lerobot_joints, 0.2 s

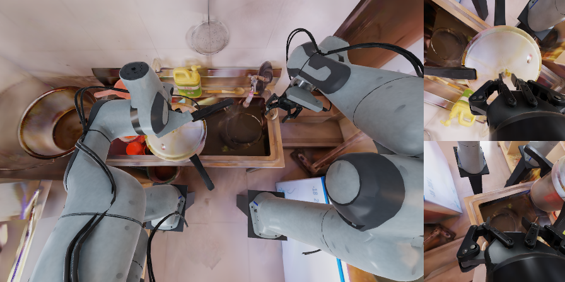R joints -5 2 -1 -123 14 97 2, 415 -243 235, -43 30 -85, 29 94 19, 87. L joints 17 -42 -23 -156 -17 115 -29, 327 231 273, -2 1 -100, -58 81 2, 32. Camera 83 20 911, 28 4 -96, 7 -100 -2
{"right_j1.pos": -4.7, "right_j2.pos": 2.4, "right_j3.pos": -1.2, "right_j4.pos": -123.3, "right_j5.pos": 14.3, "right_j6.pos": 97.4, "right_j7.pos": 1.6, "right_grip.pos": 99, "left_j1.pos": 17.4, "left_j2.pos": -41.7, "left_j3.pos": -22.9, "left_j4.pos": -155.6, "left_j5.pos": -16.7, "left_j6.pos": 115.0, "left_j7.pos": -29.3, "left_grip.pos": 36}

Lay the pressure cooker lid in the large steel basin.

{"right_j1.pos": -4.7, "right_j2.pos": 2.4, "right_j3.pos": -1.2, "right_j4.pos": -123.3, "right_j5.pos": 14.3, "right_j6.pos": 97.4, "right_j7.pos": 1.6, "right_grip.pos": 100, "left_j1.pos": 17.2, "left_j2.pos": -39.8, "left_j3.pos": -23.9, "left_j4.pos": -157.2, "left_j5.pos": -17.5, "left_j6.pos": 119.4, "left_j7.pos": -29.5, "left_grip.pos": 36}
